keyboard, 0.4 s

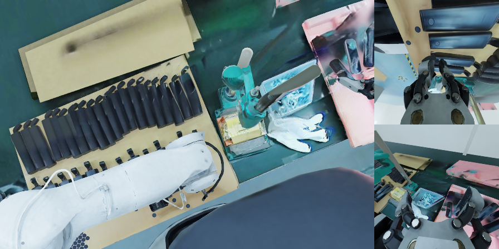R 369 826 337, -69 25 68, 71 1 71, 120. L 12 1019 99, 0 100 0, -42 0 91, 8. Camera 1056, 0 98 22, 100 0 0

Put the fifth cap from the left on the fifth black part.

L> z15
